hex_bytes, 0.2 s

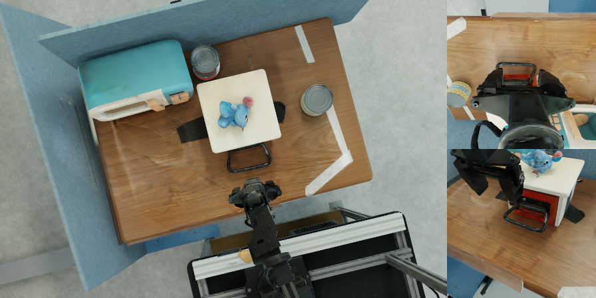R 62 928 -38, -5 98 18, -97 -1 -25, 50. Camera 1071, 0 100 5, 100 0 0

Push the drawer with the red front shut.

done
